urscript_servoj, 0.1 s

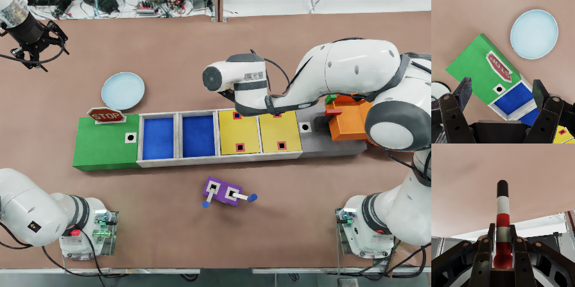R joints 39 30 14 -99 -62 116 -58, 550 -104 178, 61 -39 -69, 55 84 2, 20. L joints -37 -28 28 -127 13 104 -64, 434 512 391, 0 0 -100, 78 -63 0, 75. Camera -80 9 1036, 34 2 -94, -1 -100 -2
servoj([0.6747, 0.5261, 0.2396, -1.7297, -1.0890, 2.0190, -1.0094]) # right
rq_move(194) # right
servoj([-0.6444, -0.4824, 0.4830, -2.2132, 0.2241, 1.8089, -1.1221]) # left
rq_move(30) # left

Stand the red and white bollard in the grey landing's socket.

servoj([0.6016, 0.3839, 0.2535, -1.8849, -0.9972, 2.0286, -1.0199]) # right
rq_move(254) # right
rq_move(29) # left
